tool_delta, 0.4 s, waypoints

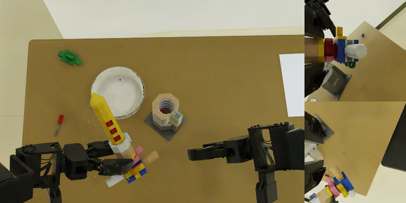R 118 991 140, -67 74 5, -72 -63 -29, 32. L -68 992 130, 90 41 16, -41 66 62, 48. Camera 1156, 0 96 27, 100 0 0

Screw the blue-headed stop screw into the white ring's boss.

R525457479501498536501 L498500500500500501456
